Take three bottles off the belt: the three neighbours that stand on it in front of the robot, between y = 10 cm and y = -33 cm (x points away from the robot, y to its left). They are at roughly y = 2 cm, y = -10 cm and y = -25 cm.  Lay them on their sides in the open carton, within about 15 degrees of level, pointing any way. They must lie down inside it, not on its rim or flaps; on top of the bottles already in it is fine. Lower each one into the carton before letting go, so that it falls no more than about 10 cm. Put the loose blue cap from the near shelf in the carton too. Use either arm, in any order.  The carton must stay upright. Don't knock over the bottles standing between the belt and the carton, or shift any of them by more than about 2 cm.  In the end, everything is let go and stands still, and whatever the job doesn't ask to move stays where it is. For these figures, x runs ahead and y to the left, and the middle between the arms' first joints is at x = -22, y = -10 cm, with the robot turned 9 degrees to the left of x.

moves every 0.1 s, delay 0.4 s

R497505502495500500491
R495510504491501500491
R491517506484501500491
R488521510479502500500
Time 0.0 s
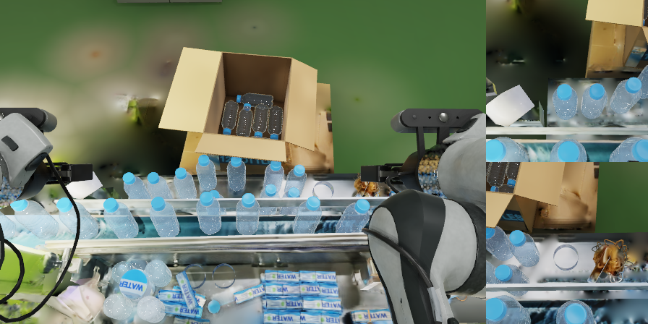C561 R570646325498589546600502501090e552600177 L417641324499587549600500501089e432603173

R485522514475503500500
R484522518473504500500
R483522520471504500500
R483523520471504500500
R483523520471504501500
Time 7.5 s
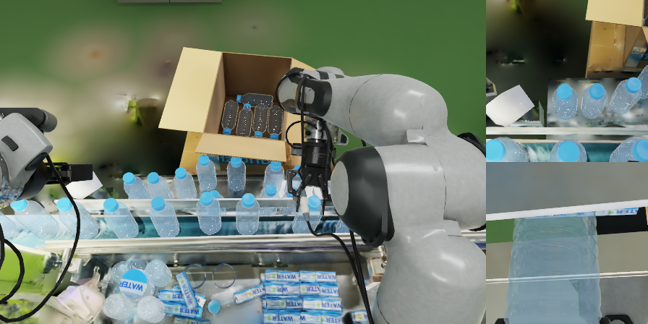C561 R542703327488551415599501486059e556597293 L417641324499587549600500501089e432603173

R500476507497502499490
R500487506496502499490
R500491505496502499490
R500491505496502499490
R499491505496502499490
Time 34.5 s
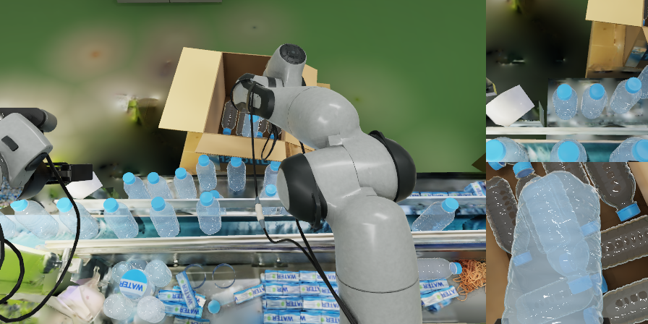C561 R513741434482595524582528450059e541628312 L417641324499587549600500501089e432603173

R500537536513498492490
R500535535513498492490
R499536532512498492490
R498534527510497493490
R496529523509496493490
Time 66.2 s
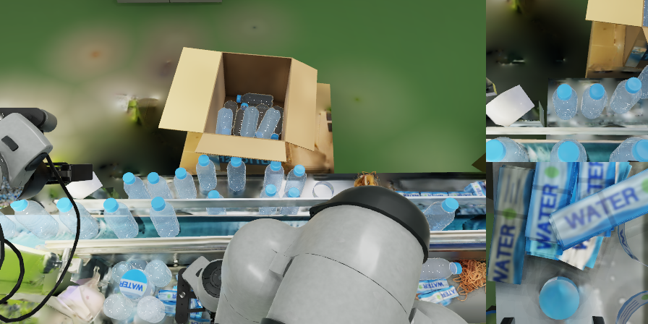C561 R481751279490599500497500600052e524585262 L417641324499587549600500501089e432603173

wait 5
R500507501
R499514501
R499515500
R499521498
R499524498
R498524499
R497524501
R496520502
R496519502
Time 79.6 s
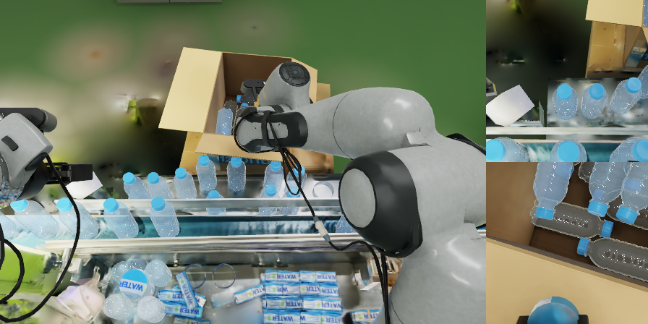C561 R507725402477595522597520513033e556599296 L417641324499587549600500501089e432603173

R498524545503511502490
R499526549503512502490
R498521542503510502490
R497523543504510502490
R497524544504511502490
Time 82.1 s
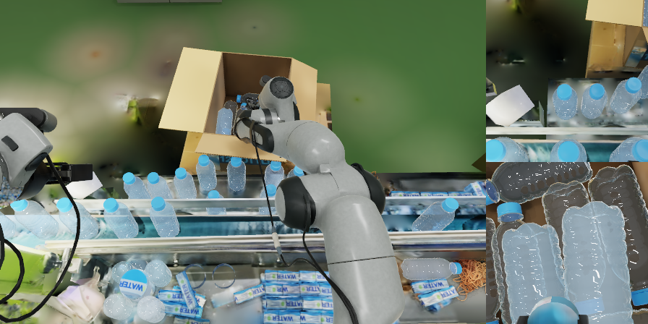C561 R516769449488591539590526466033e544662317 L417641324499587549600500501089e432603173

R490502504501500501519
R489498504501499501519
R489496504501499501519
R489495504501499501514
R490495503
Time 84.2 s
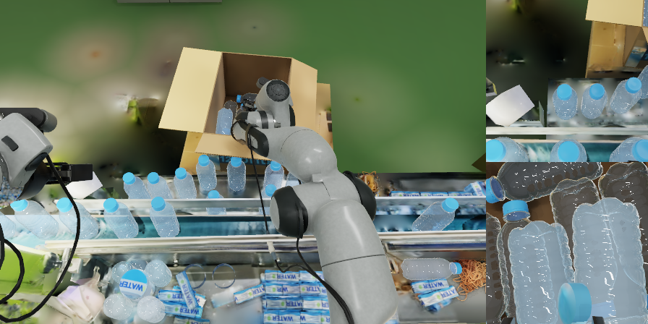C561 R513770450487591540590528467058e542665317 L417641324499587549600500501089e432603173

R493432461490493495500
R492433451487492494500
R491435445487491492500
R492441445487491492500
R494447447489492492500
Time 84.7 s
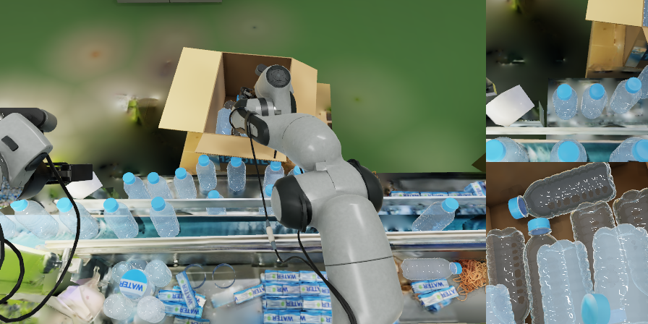C561 R511753451487591539592526470089e541653316 L417641324499587549600500501089e432603173

R498456452490493492500
R501462456492494491500
R505476466494496493500
R507488476497498494500
R510497483498499495500
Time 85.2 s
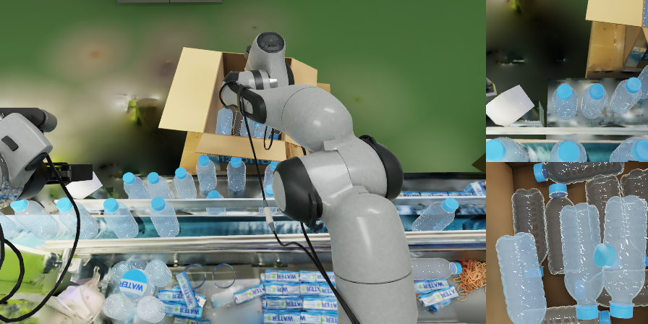C561 R505730438488596525596518478089e540630312 L417641324499587549600500501089e432603173

R511502487499499495500
R510502488499499495500
R508500489500499496500
R506498490500500496500
R504497492
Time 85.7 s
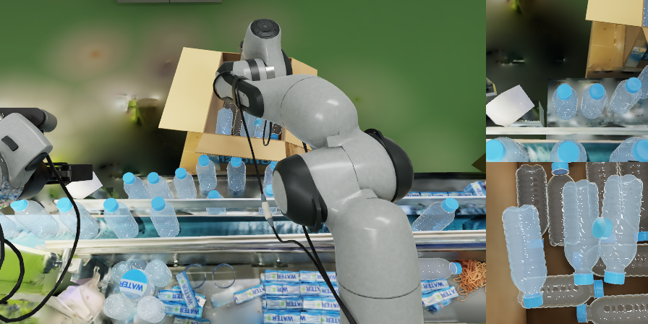C561 R504724433490597520597514480089e539621309 L417641324499587549600500501089e432603173

R502498495
R501500498
hold
R500502502
R499502503
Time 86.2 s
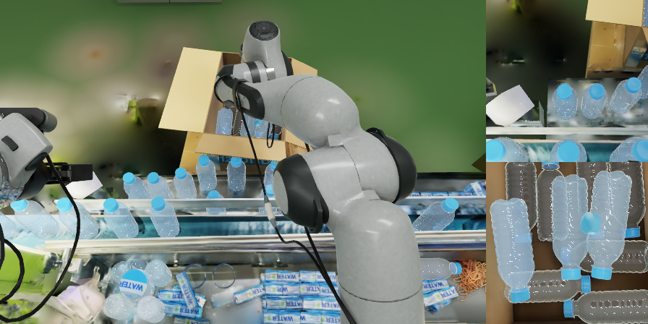C561 R506724430494598520598510482089e539619308 L417641324499587549600500501089e432603173

R499501503
R499501503
R499501503
R499501503
R499501503
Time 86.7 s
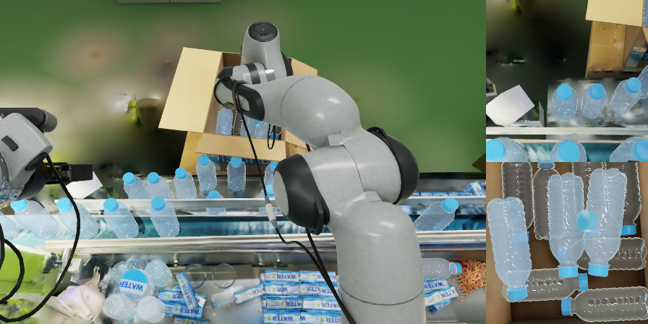C561 R506724430494598520598510480089e539618308 L417641324499587549600500501089e432603173

R499501503
R499501503
R499501503
R499501503
R499501503
R499501502
R499502502
R499502501
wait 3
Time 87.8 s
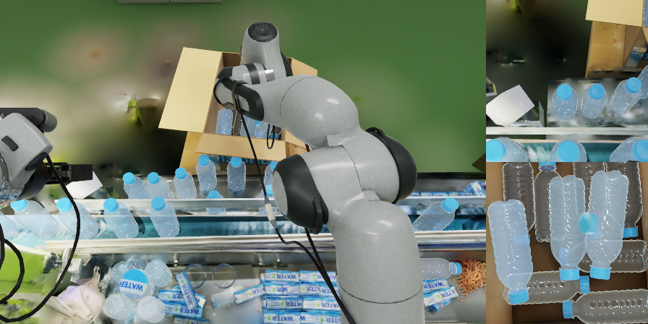C561 R506724430494598520598510480089e539619308 L417641324499587549600500501089e432603173

done
